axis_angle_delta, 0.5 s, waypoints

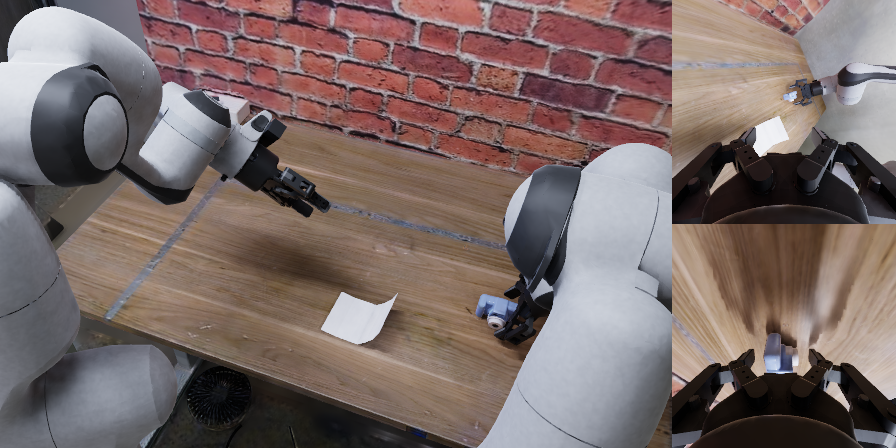R 562 -221 29, 16 44 -88, -98 1 -17, 85. L 519 146 225, 10 -80 -59, -43 -56 70, 85. Camera -221 -169 981, 67 25 -70, 35 -94 0

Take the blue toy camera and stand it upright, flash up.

right position: -1.4 -2.8 5.9; rotation: -0.52 0.85 -0.11 0.4; gripper: 8.5
left rotation: -0.65 -0.59 -0.49 0.1; gripper: 8.5
